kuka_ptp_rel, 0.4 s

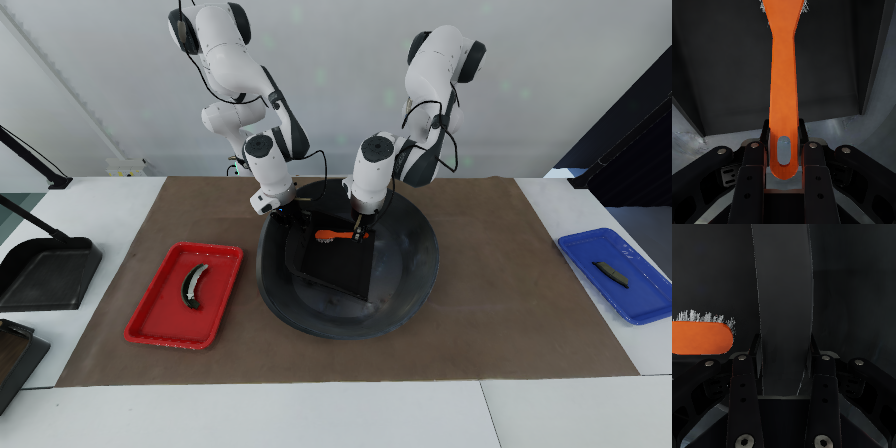R joints 29 3 -4 -128 12 136 32, 489 -137 97, 5 18 -98, -22 -96 -19, 40. L joints -36 17 0 -98 0 117 78, 549 68 136, 0 0 -100, -93 37 0, 24. Camera 977 -40 803, -58 4 -81, 3 100 3

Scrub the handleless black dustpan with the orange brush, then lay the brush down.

R: GRIP(0.0)
L: PTP_REL {A1 0.55, A2 0.00, A3 -0.66, A4 0.06, A5 0.22, A6 -0.06, A7 -0.18}
L: GRIP(0.0)
